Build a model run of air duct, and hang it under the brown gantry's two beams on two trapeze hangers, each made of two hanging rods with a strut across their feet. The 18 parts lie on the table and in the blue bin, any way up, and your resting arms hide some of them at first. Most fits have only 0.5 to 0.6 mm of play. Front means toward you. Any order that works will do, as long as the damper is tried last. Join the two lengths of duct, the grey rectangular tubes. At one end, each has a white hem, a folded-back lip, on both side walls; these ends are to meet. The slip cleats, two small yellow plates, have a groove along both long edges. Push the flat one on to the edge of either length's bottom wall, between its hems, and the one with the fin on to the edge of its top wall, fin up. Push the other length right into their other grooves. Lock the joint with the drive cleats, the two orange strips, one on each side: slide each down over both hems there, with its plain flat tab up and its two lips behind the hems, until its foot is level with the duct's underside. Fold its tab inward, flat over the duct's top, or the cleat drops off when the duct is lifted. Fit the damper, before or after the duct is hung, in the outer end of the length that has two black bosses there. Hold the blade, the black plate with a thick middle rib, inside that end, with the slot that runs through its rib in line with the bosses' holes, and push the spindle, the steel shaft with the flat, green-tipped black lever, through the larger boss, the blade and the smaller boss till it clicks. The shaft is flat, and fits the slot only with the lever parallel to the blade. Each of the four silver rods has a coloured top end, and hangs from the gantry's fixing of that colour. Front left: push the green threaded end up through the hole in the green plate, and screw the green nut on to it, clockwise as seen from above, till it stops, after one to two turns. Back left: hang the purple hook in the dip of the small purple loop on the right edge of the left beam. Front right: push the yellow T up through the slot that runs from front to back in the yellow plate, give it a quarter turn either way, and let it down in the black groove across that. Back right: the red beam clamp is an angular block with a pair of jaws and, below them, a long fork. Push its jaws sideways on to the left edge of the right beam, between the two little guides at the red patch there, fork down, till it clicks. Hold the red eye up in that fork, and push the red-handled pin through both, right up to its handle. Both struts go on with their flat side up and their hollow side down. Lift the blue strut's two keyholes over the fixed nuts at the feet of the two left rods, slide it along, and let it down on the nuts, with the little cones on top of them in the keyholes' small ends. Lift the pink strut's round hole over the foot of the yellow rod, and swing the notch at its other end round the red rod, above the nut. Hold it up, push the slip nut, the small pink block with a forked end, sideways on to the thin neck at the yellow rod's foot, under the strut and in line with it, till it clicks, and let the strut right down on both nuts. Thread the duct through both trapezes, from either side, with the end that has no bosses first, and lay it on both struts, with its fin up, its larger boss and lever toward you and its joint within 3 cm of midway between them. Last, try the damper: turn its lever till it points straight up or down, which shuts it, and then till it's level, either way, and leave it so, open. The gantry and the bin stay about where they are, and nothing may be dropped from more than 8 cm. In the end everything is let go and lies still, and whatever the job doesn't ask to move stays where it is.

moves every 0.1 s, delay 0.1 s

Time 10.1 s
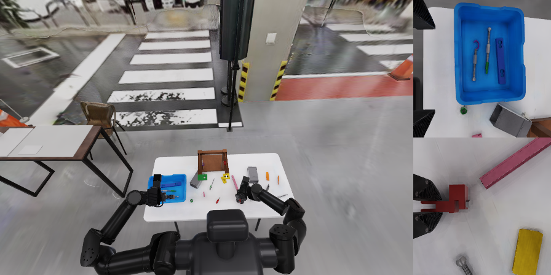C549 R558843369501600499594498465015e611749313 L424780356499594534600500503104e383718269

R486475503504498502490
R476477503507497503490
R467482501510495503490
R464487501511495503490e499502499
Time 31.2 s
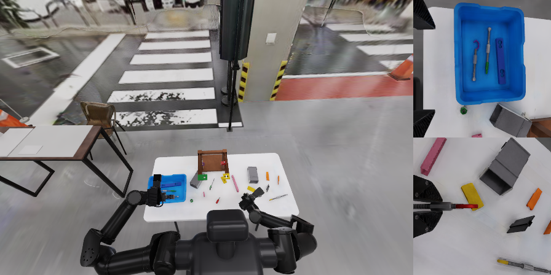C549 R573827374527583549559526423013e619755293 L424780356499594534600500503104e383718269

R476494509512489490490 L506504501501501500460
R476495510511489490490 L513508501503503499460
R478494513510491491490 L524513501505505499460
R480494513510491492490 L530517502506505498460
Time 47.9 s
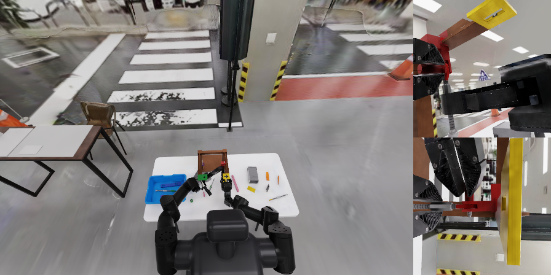C549 R529804421497499600600498503013e585765310 L524791419585483550504597526012e445752324

R500500500500500500510
hold
hold
hold
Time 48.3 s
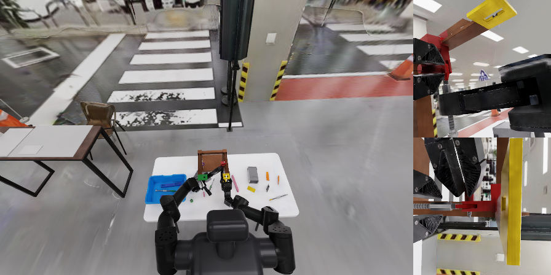C549 R529804421497498600600498503023e585765310 L524791419585483550504597526012e445752324

hold
R500500495
R500500490
R499502481 L500500500500500500514
R499503476 L500500500500500500512
R499503478 L497501498500500500510
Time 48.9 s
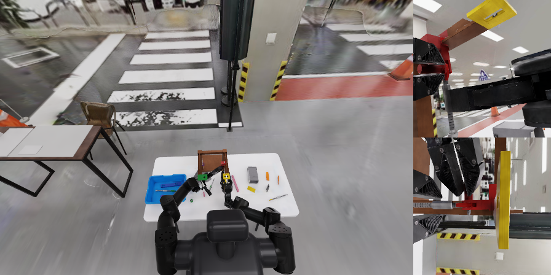C549 R530804417498498600600498502023e587765309 L525791419585483550504597526016e444752324

R499503483 L492501496
R499502491 L483504492
R498502496 L478505490
L472508489496497502508
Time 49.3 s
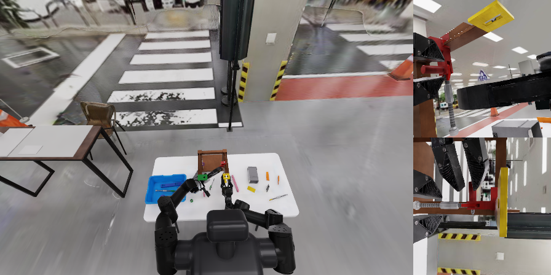C549 R530804412497498600600498503023e590765307 L519793415585483550504597526023e437753321

L470508488493496503508
L467509487490495504506
L468510488487494504500
L478505492491496503500
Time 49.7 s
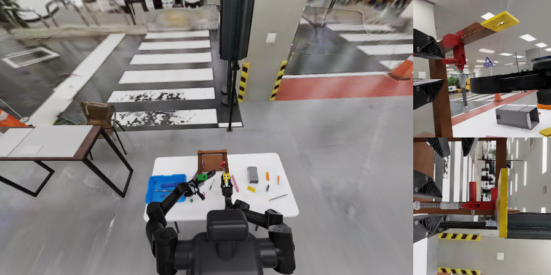C549 R530804412497498600600498503023e590765307 L508797412582494557498599513030e425754314

L479506492491496503500
L473509492488494505500
L475508493492495504500
L478505492492495503500
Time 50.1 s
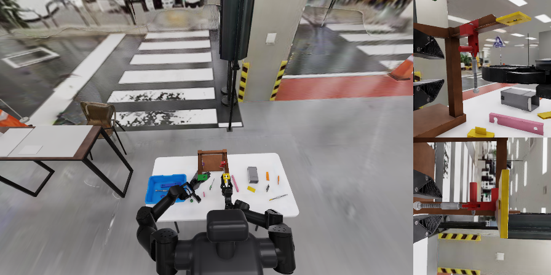C549 R530804411497498600600498503023e590765307 L498801409578508562491600497030e413751306

L472510491487494505500
L476507493491495504500
L478505493492495504500
L473510490488494505500
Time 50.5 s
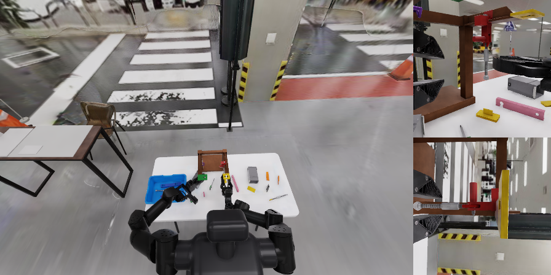C549 R530804411497498600600498503023e590765307 L489805405572523566486597480030e405748299

L475507494491495504500
L477507494491496504500
L472510491488494505500
L475506495492495504500
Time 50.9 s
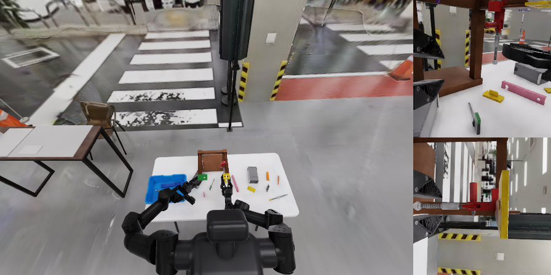C549 R530804411497498600600498503023e590765307 L477809402564539566482591463030e400744295

L478506493491496504500
L471511491487494505500
L475506495491495504500
L478507494491495504500
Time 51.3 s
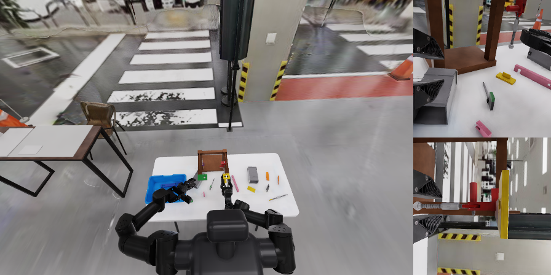C549 R530804411497498600600498503023e590765307 L469812399558551564481585450030e396740292

L471510491488494506500
L476506494492495505500
L477506495491495504500
L471511491487494505500
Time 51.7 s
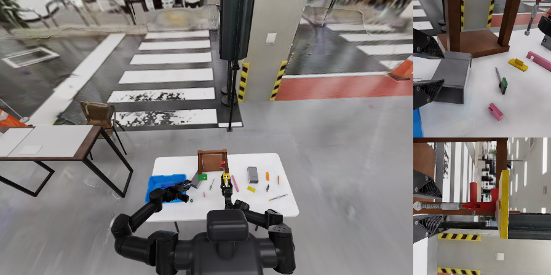C549 R530804411497498600600498503023e590765307 L459817395549565558480574435030e393736290

L474506496492495504500
L477505496492495504500
L471510491487494505500
L476505496491495504500
